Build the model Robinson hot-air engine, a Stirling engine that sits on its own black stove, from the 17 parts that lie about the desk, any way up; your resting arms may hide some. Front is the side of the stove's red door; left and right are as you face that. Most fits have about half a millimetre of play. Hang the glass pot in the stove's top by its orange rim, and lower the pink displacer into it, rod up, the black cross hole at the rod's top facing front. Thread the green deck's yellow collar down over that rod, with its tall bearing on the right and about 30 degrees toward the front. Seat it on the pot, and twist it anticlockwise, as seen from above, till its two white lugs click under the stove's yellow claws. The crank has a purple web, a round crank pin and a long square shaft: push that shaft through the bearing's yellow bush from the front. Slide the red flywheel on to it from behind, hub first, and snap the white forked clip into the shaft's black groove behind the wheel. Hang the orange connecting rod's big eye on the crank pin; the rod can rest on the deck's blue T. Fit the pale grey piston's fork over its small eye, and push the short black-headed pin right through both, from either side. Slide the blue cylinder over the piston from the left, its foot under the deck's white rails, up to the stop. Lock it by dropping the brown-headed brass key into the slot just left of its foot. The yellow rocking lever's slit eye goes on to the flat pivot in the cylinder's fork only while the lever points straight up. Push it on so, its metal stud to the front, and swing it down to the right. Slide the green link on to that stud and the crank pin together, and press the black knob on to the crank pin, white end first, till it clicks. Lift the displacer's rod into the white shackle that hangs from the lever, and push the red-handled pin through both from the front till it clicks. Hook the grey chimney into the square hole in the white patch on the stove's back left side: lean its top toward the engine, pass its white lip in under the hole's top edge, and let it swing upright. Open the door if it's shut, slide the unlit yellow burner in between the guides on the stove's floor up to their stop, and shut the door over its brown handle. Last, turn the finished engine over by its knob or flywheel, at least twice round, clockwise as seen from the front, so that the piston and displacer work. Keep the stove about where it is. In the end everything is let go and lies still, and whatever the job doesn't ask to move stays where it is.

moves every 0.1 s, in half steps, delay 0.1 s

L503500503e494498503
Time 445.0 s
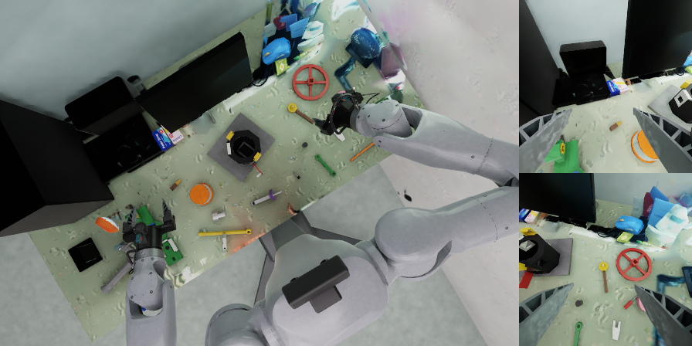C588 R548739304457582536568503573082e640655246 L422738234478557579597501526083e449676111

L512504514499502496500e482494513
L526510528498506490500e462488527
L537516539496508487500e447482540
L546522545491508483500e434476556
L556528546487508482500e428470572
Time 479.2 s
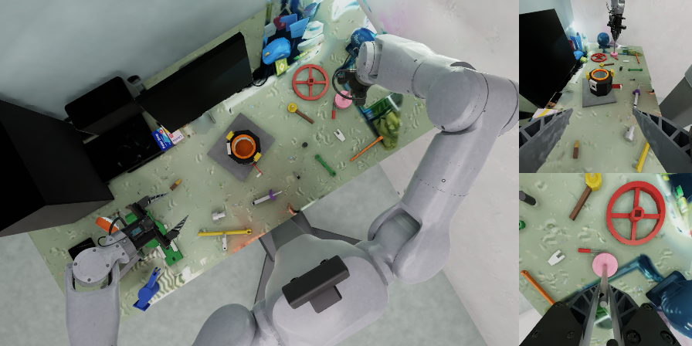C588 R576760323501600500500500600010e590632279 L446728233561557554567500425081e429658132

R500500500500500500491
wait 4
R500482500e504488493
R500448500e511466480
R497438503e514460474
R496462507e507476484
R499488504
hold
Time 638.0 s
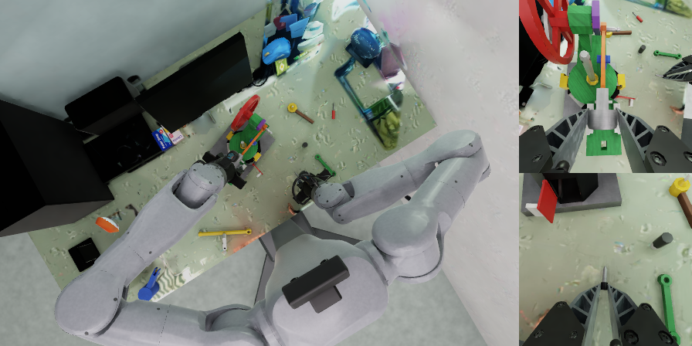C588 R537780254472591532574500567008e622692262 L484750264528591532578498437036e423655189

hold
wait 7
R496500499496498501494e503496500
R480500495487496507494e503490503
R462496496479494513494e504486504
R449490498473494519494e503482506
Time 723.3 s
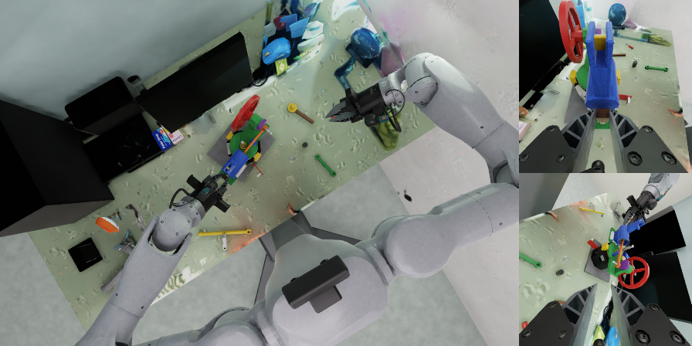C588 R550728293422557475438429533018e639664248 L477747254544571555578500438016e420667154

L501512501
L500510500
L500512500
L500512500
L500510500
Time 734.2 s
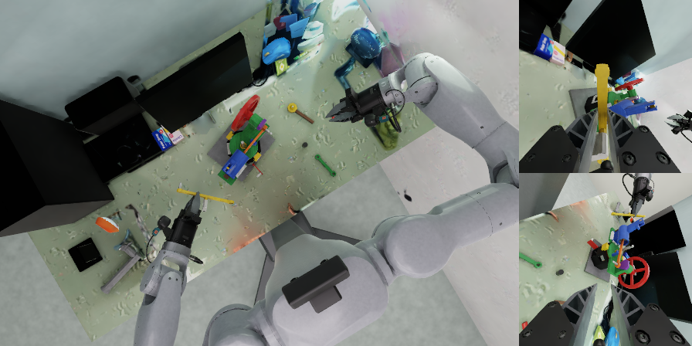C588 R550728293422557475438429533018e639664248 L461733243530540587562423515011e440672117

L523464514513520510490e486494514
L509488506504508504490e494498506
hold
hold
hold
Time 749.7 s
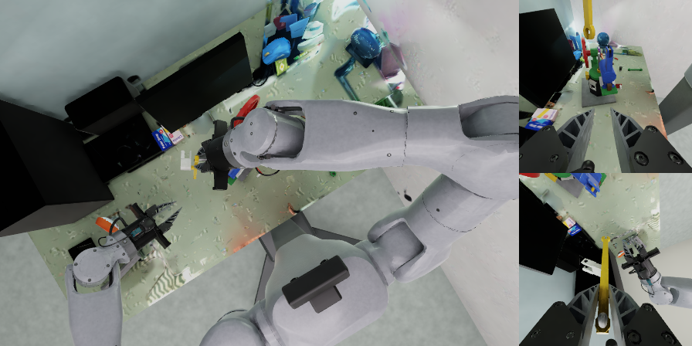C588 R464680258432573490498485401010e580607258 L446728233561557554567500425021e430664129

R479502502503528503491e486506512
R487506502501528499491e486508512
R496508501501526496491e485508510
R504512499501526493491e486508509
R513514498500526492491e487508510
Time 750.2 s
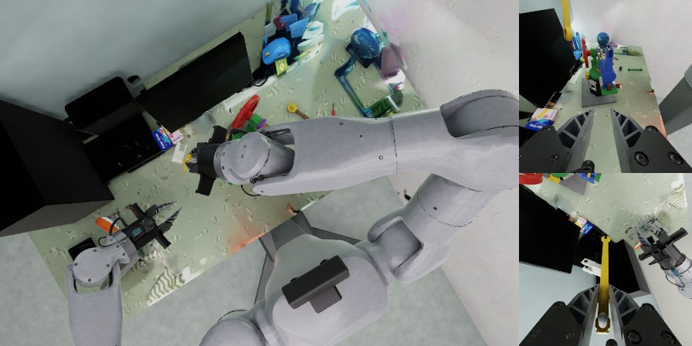C588 R461680261434574511471488405010e577608261 L446728233561557554567500425021e430664129

R520516494500524489491e487508510
R527518495500524489491e489508509
R530518492500522486491e489506509
R535520492498520484491e489506509
R535516490500518486491e490506507
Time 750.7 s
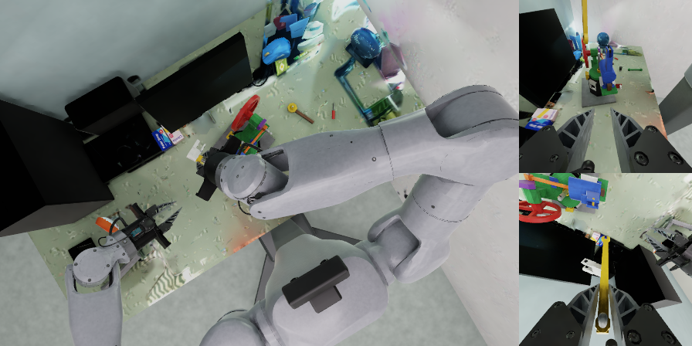C588 R469684260447581524449493414010e575610263 L446728233561557554567500425021e430664129

R537516491500514486491e493506507
R532514490500512486491e492506506
R530512492500510489491e493504504
R524508490500508492491e494504503
R520506494501506493491e496502504
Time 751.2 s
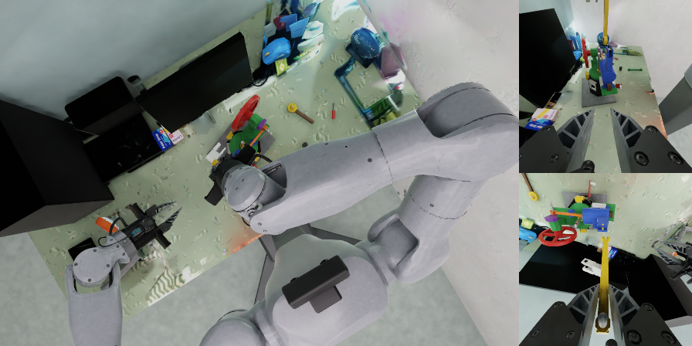C588 R478687259460586530439500421010e574611264 L446728233561557554567500425021e430664129

R510504496e497502503
R503504497e497500500
hold
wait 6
R500504500
R501506501
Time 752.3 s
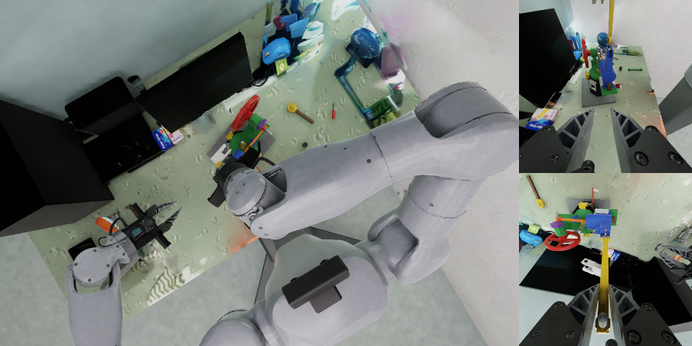C588 R479688258461587531438501421010e573611264 L446728233561557554567500425021e430664129

R501510501
R501510501499500499491
R501508501
R501506501
R500508500
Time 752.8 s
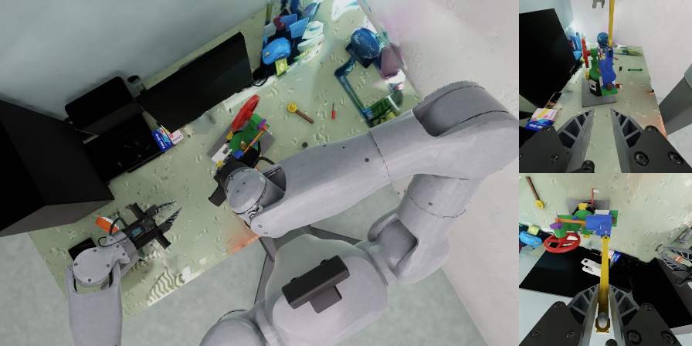C588 R479690259462587531438501421010e573612265 L446728233561557554567500425021e430664129

R500506500
R500508500
R500508500
R501508499
R503510500
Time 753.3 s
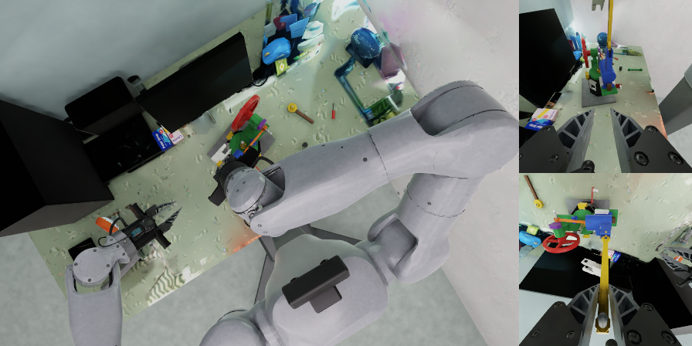C588 R479690259461587531438501421010e573612265 L446728233561557554567500425021e430664129

R503514500
R504514499
R506512500
R507512498
R507512498
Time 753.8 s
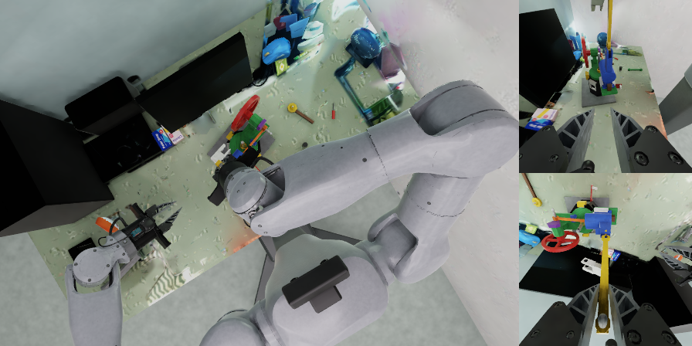C588 R478690259460586531438500421011e572612265 L446728233561557554567500425021e430664129

R507512498
R507512498
R507512498
R507512498
R507512498
R507512498
R507512498
R507512498
R507512498
R507512498
R504512499499504496491
R504512499499508496491
R506512497499496496491
R507512496499484496491
R510512496497498497491
R511512497497514497491
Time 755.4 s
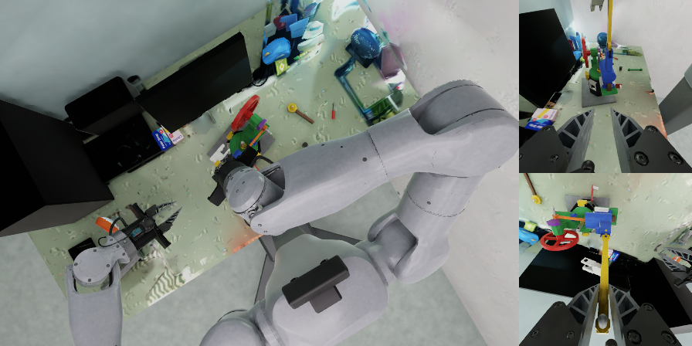C588 R478691259460586531440500420011e573612265 L446728233561557554567500425021e430664129

R508512497500500497491
R508512500499486496491
R508512500499494496491
R507512498499506496491
R506512497499504496491
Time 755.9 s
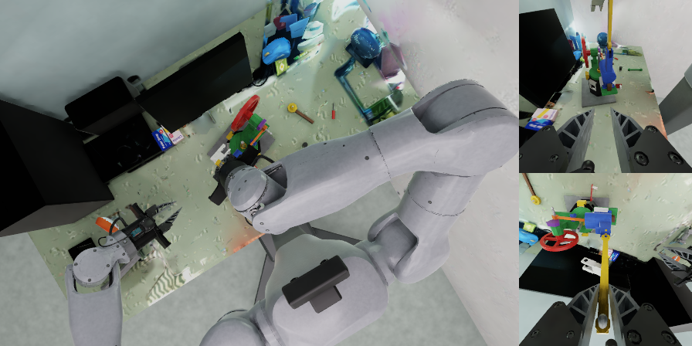C588 R478691259460586531439500421011e573612266 L446728233561557554567500425021e430664129

R506512497
R507512498
R507512498
R507512498
R507512498
R507512498
R507512498
R507512498
R507512498
R507512498
R507512498
R507512498
R506512497499508496491
R503512497499514496491
R504512496500494497491
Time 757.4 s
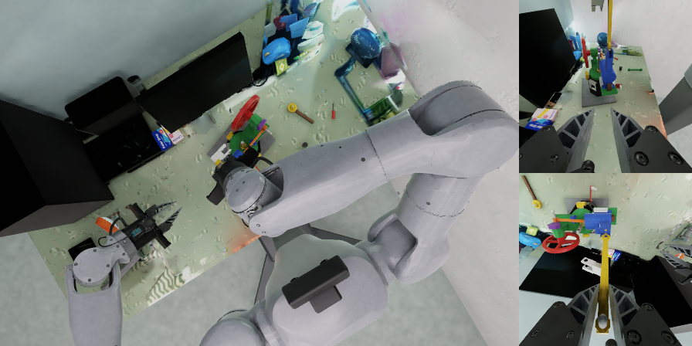C588 R478691259462586533434500425011e572612265 L446728233561557554567500425021e430664129

R508512494500472497491
R513512496497496497491
R513512496497526497491
R510512496499510496491
R508512497500488494491
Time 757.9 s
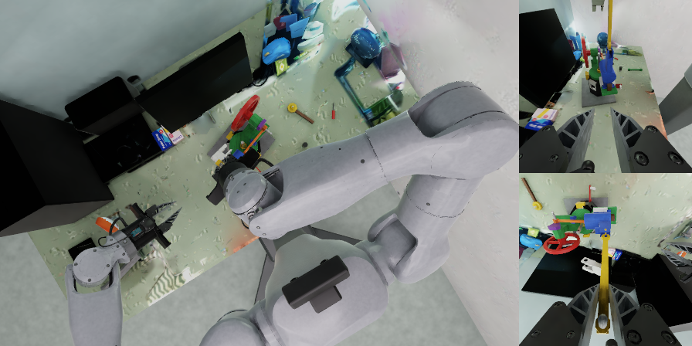C588 R478691259461586533435500424010e572612265 L446728233561557554567500425021e430664129

R510512501499484496491
R509512503499484496491
R508512500499498496491
R506512497497512497491
R506512497499508496491
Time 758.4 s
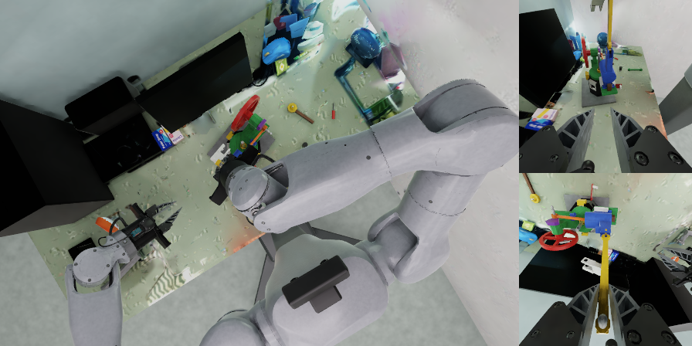C588 R478691259460586531439500421010e574613266 L446728233561557554567500425021e430664129

R507512496
R507512496
R507512496
R508512497
R508512497
R508512497
R508512497
R507512496
R507512496
R508512497
R508512497
R508512497
R507502496
R507494496
R504486496
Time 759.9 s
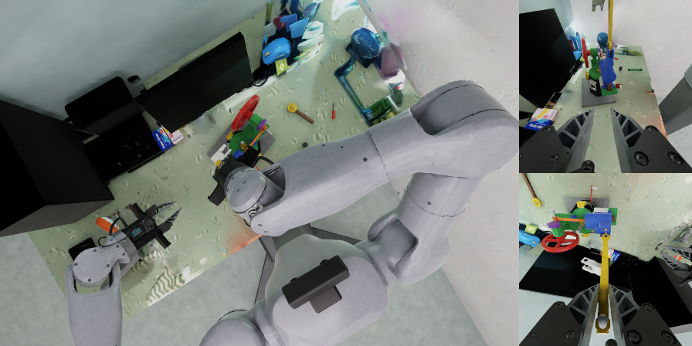C588 R479691259461587531439500421010e573612265 L446728233561557554567500425021e430664129

R499478499
R497482500
R499490501
R500496503
R500496503
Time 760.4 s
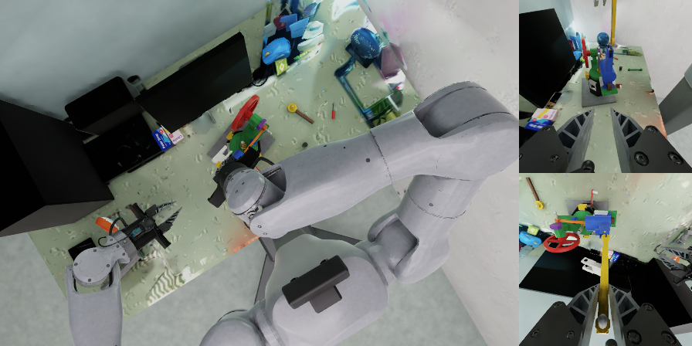C588 R479688258462587530439501421011e573611264 L446728233561557554567500425021e430664129

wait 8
R500504500
R500506500501500501491
R500510500503500503491
R503514497
R504514499500498500491
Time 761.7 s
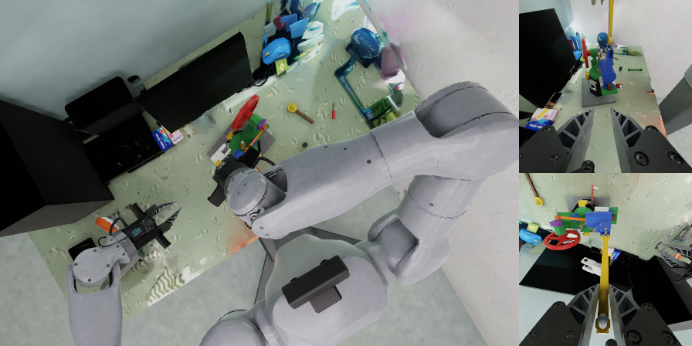C588 R479688259460586532438501421010e573611264 L446728233561557554567500425021e430664129

R503512500499498501491
R503510500
R503508497
R503506497
R503506497
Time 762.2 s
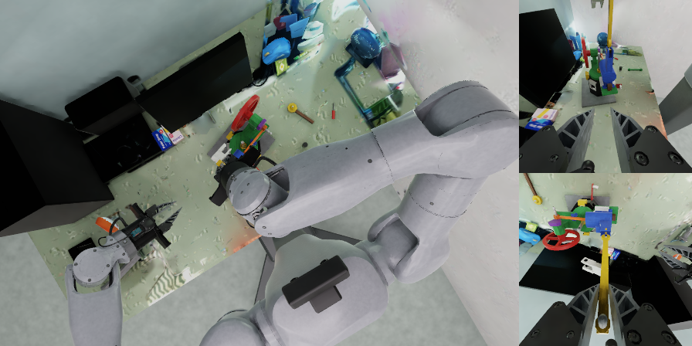C588 R479690259459585532439500421010e574612265 L446728233561557554567500425021e430664129

R501506496
R501506496
R501506499
R501506499
R501506496
R501506496
R503506497
R503506497
R500506497
R501508496
R503510494
R504510496
R503508497
R501506499
R501506499
R500506497
R500506497
R501506499
R501504499
R501504499
R500504497
R500504497
R501504499
R501504499
R501508499
R501512499
R503512497
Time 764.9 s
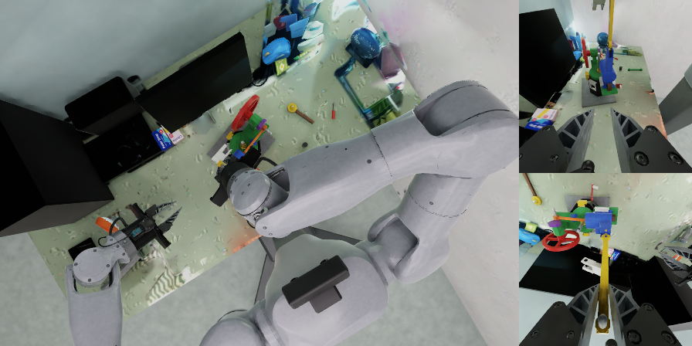C588 R479690259459585532439500421010e574612265 L446728233561557554567500425021e430664129

R504510496
R504510496
R504510496
R504510496
R503510497
R503508497
R506508497
R506510497
R503510497
R503508497
R506508497
R506508497
R506510497
R506508497
R506506497
R507506496
R507506496
R507506496
R507508496
R506508494
R506506494
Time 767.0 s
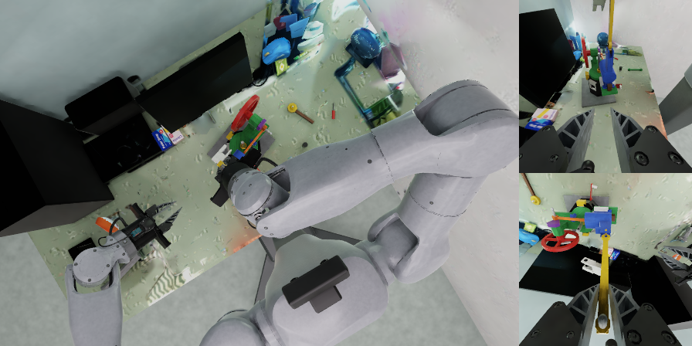C588 R479690259458585532439500421010e574612265 L446728233561557554567500425021e430664129

R506506494
R504508496
R504508496
R504508496
R504508496
R504508496
R506506497
R506506497
R504506496
R504506496
R504506496
R507506496
R507506496
R507506496
R506506494
R506508494
R507508496
R507506496
R506506497
R504508496
R504508496
R504506496
R506506497
R506508497
R504508496
R504506496
R506506497
R506508497
R507506496
R507506496
R506506494
R506506494
R506506494
R506506494
R507506496
R506504497
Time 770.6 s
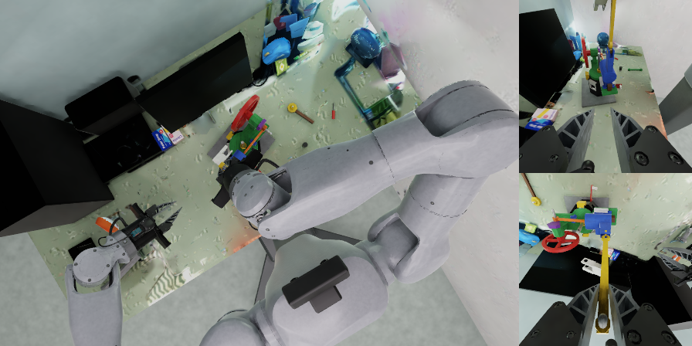C588 R480691258459585532439500421011e574612265 L446728233561557554567500425021e430664129

R501504499
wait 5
R499498501
R499498504500500497491
R499498504
R499502501
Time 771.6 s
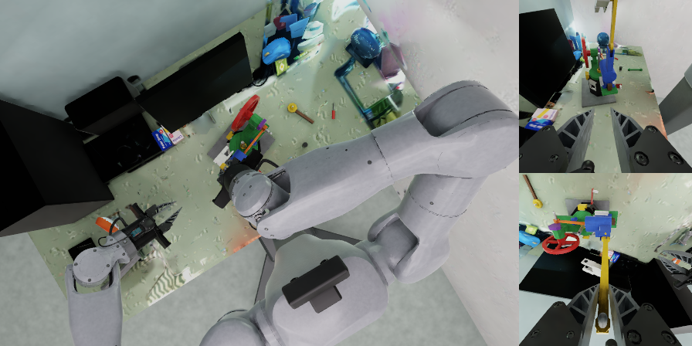C588 R480691258460586531439501420010e574612265 L446728233561557554567500425022e430664129

R499506501
R499508501
R500508500
R500504500
hold
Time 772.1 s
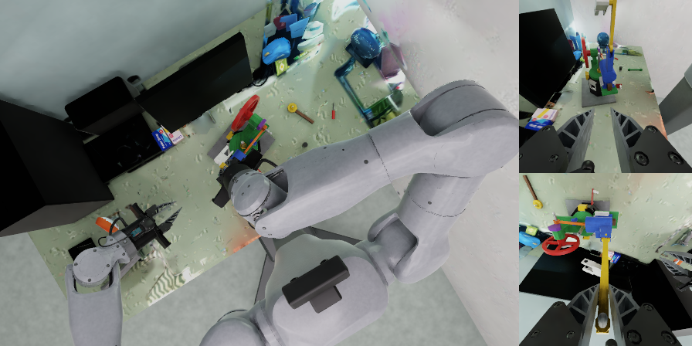C588 R480693258461586531439501421010e573612265 L446728233561557554567500425022e430664129

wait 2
R500504500
R500506500
R500508500
R500506500
R500506500
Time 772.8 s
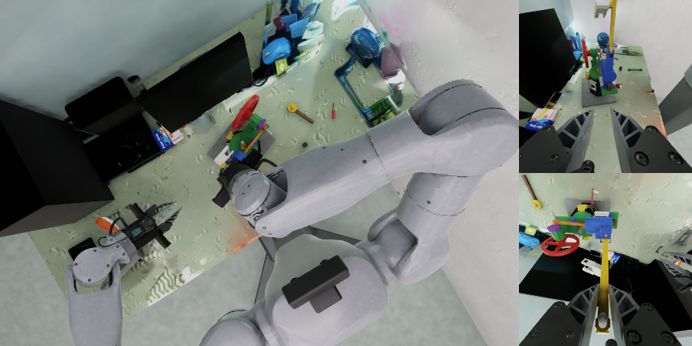C588 R480694258461586531439501421010e573613266 L446728233561557554567500425022e430664129

R500508500
R500508500
R500504500
R500504500
hold
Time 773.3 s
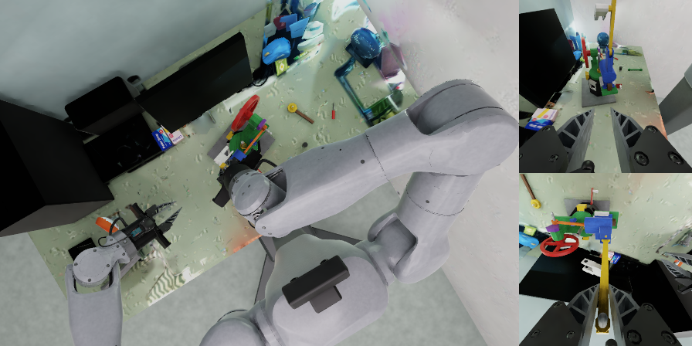C588 R480695258460586531439501420010e574614267 L446728233561557554567500425022e430664129

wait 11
R507504510489500503491
R512504520480500509491
R513504521482504510491
R516506521482502510491
R519508521480500514491
R517508520483502512491
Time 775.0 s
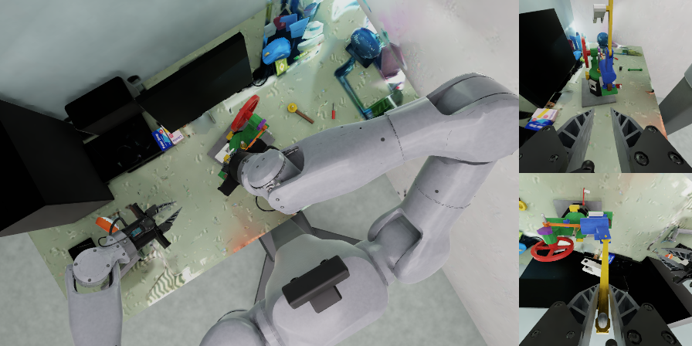C588 R482696263451586518441483421010e584620271 L446728233561557554567500425022e430664129

R519508518482502510491
R519510521480502512491
R517510520483502512491
R519512518483502512491
R520514519480502514491
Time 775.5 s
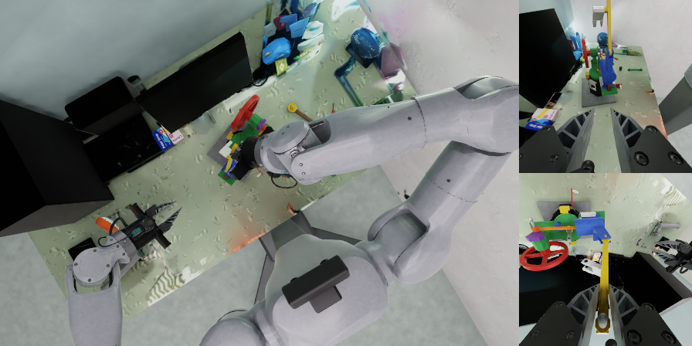C588 R485697267442582505444465425010e598630275 L446728233561557554567500425022e430664129

R517512520483502512491
R516514518483502512491
R517516520480502512491
R517516520482502510491
R516516518483502512491
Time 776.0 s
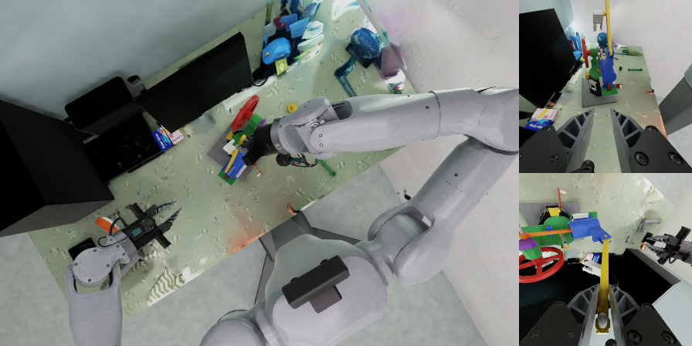C588 R489700271433574493449448432010e608640275 L446728233561557554567500425022e430664129

R517518520480502514491
R516516518482502510491
R516518518482502510491
R514520520482502513491
R514520517483502512491
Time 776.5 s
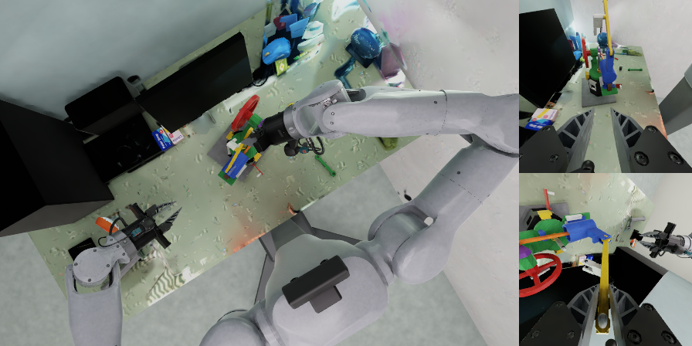C588 R492703274425564482456432441010e615648273 L446728233561557554567500425022e430664129

R513520515483502512491
R513522518482502513491
R513520515483502509491
R512522514483502509491
R510524515482502513491
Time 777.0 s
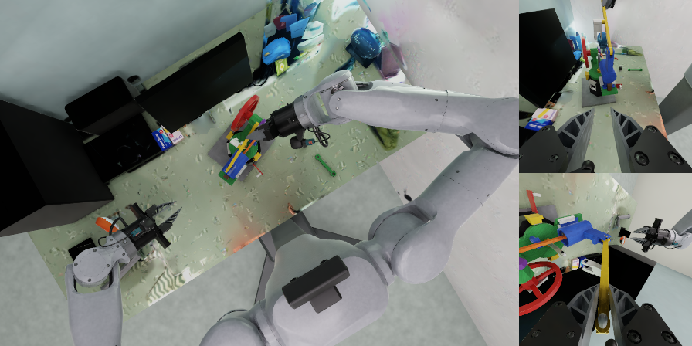C588 R494707277419553475463421451010e619654272 L446728233561557554567500425022e430664129

R512524514483502512491
R510524513483502512491
R510526513483500512491
R510524513485500510491
R507522510486502509491
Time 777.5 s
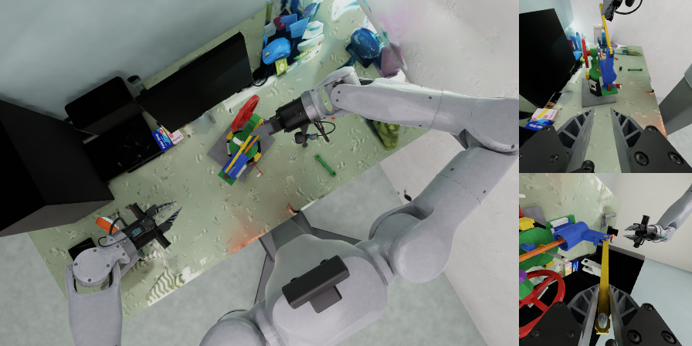C588 R496712280414538468474411464010e619658273 L446728233561557554567500425022e430664129

R506522508486502509491
R506522508486500509491
R504520507490500507491
R503518506492500506491
R503516506492500506491
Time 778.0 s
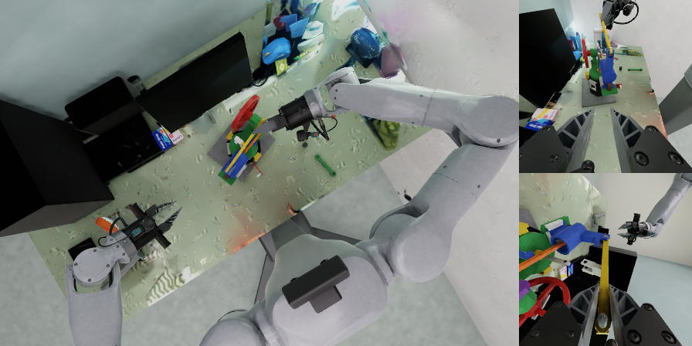C588 R497716281410526464482405475010e616661275 L446728233561557554567500425022e430664129

R503516506492500506491
R503516506493500504491
R503514506494500503491
R503514506494500503491
R503512503
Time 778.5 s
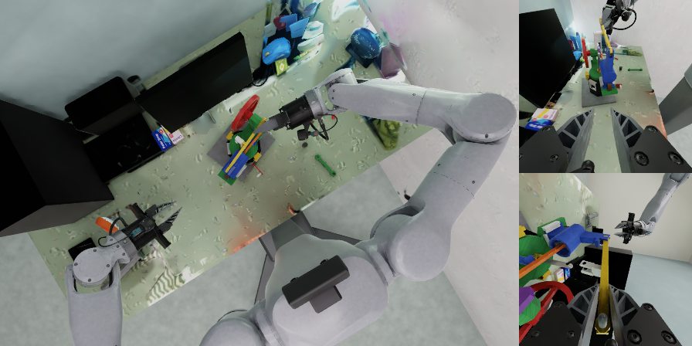C588 R498719282409519462487402482010e614664276 L446728233561557554567500425022e430664129

R503512503496502501491
R501512504496502504491
R501512504496500504491
R503512503496500501491
R503512503496500501491
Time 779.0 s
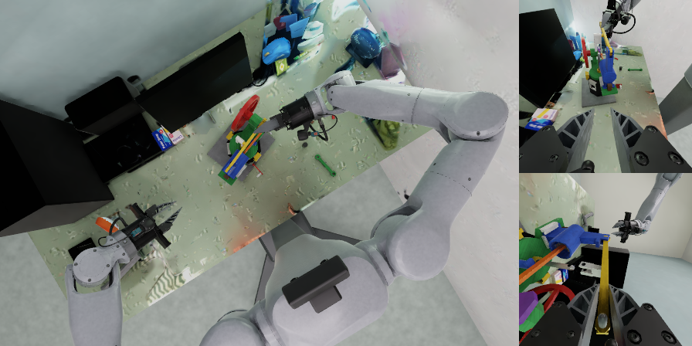C588 R498721282409514462491401487010e612665277 L446728233561557554567500425022e430664129

R501512504494500503491
R501512504494500503491
R501512501496500504491
R501512501497500503491
R500510503
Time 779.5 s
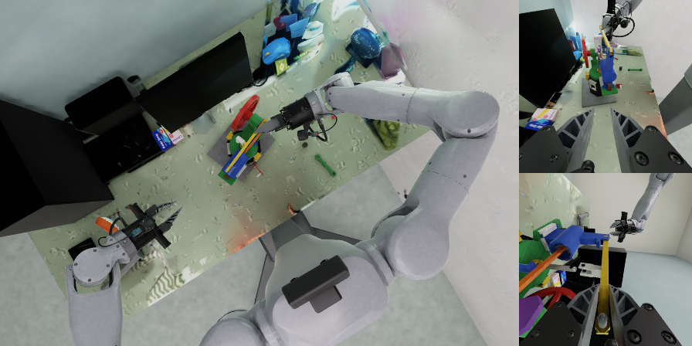C588 R498723282408508461495400492010e610667278 L446728233561557554567500425022e430664129

R501506504
R501504504
R503504503
R503504503
R501504504
R501504504
R503504503
R503504503
R501504501
R501504501
R503504503
R503504503
R501504501499502501491
R501506501496502501491
R501508501494502503491
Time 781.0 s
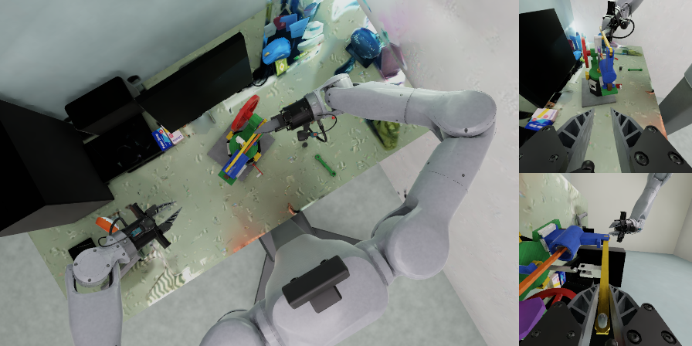C588 R498723282408507461495400493010e610668279 L446728233561557554567500425022e430664129

R501510501494500503491
R501510501494500503491
R499510501496500504491
R499512501494500506491
R499512501494500506491
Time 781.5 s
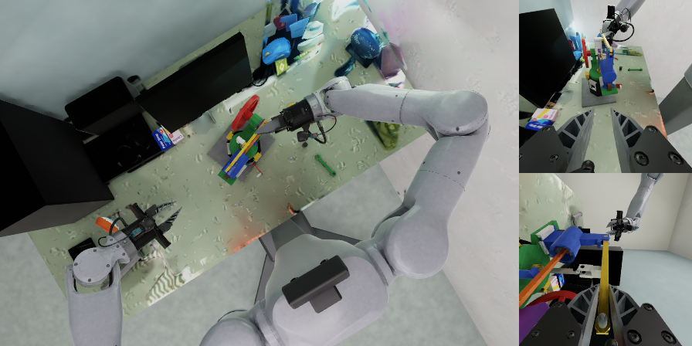C588 R498726282408500462500400500010e607671280 L446728233561557554567500425022e430664129

R499510501496500504491
R500510503494500503491
R500506503
R499506501499500501491
R499508501497500503491
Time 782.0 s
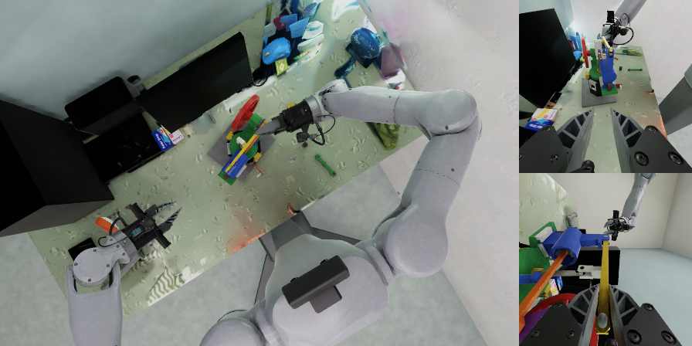C588 R498727282408496462503400504010e605673281 L446728233561557554567500425022e430664129

R500510500496500504491
R500508500
R499508501497500503491
R500508503497500503491
R499510501496500504491
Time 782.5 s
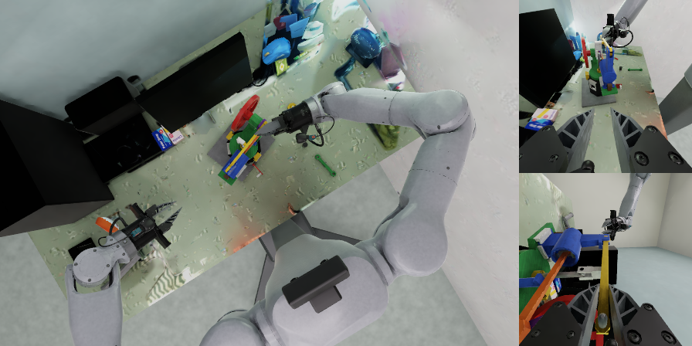C588 R498729282408491462506401508010e603676281 L446728233561557554567500425022e430664129

R499506501
R499508501499500501491
R500508503497500503491
R499510501496500504491
R500508500
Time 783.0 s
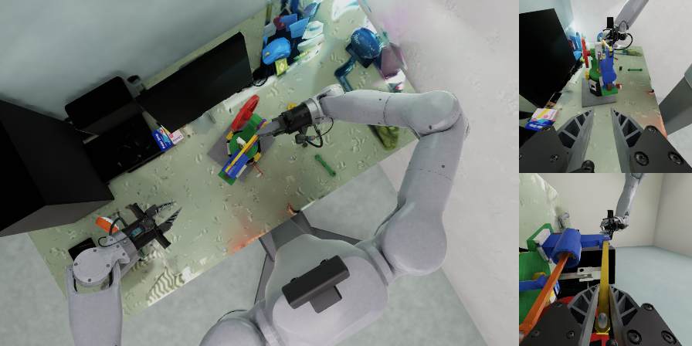C588 R498731282408486463510401512010e601678281 L446728233561557554567500425022e430664129

hold
hold
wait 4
R499502501500500500514
R499500501500500500508
hold
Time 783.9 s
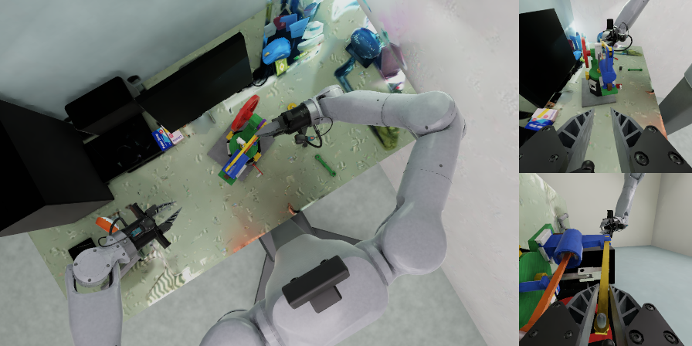C588 R498731282408486462510401512019e600679281 L446728233561557554567500425022e430664129

hold
hold
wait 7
R520502508e507498498
R554508525e518498493
R564514532e524498490
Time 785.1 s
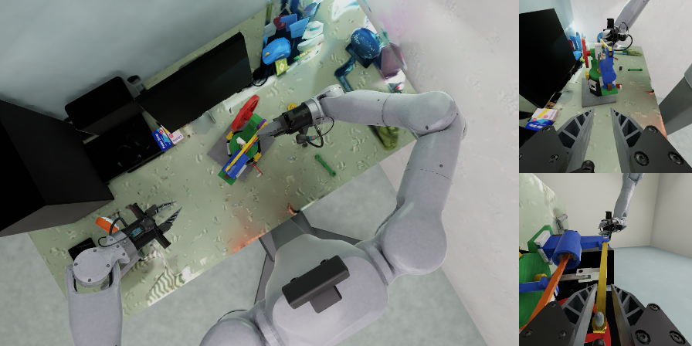C588 R502731283409485461511401513018e601679281 L446728233561557554567500425022e430664129

R538512521e514500494
R511508505
R503504500
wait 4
R511504486e514498494
R533506449e544494481
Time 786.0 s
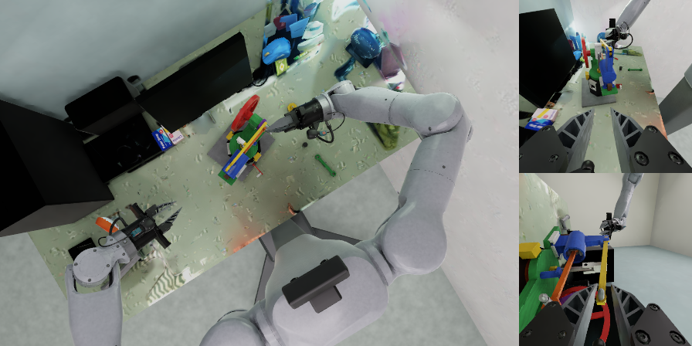C588 R508732285408486462510401512018e605678279 L446728233561557554567500425022e430664129

R547502420e565490468
R540496433e556490471
R519494471e529494484
R506498494
hold
